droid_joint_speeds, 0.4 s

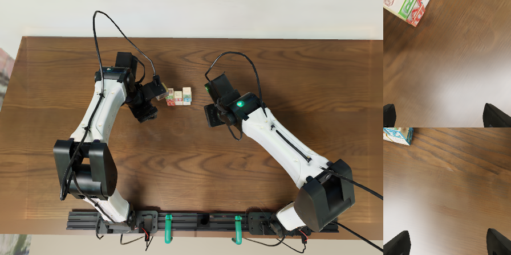R joints 34 97 78 -49 7 16, 344 -49 150, 38 10 -92, 27 -96 1, 60. L joints -4 105 85 -64 15 54, 365 188 128, 9 -25 -96, -85 -52 5, 68. Camera 27 37 896, 33 1 -94, 1 -100 0

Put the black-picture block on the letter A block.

[0.00, 0.00, 0.00, 0.00, 0.00, 0.00, 0.34, 0.05, -0.14, -0.15, 0.03, -0.01, -0.03, 0.24]
